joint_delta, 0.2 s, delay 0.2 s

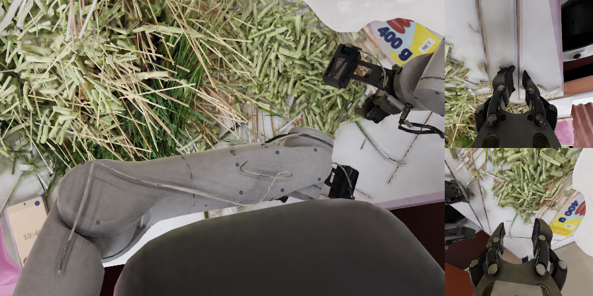R joints -49 -25 43 -106 -26 -18 71, 385 -287 124, 15 21 -97, 80 -60 0, 58. L joints 21 -104 17 -63 36 -29 -65, 269 -125 12, 0 0 -100, -90 45 0, 14. Camera 185 10 1033, 16 -2 -99, -15 -99 0

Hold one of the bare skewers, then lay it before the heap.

R500500500500500500500499 L502500501502503500503486
